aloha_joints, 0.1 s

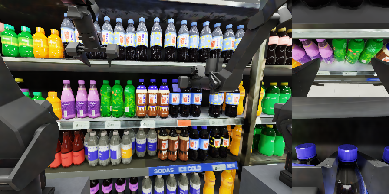R joints 1 94 35 62 -8 1, 453 -215 216, 98 16 6, 16 -99 0, 26. L joints -1 69 73 -44 -1 0, 352 250 287, 77 1 -64, 1 -100 0, 86. Camera -134 77 194, 99 -8 -11, -8 -100 1
[-0.010, 1.209, 1.278, -0.760, -0.014, -0.006, 1.00, 0.021, 1.634, 0.608, 1.089, -0.136, 0.009, 0.30]

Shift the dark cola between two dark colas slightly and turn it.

[-0.010, 1.209, 1.278, -0.760, -0.014, -0.006, 1.00, -0.025, 1.640, 0.615, 1.087, -0.262, 0.009, 0.21]
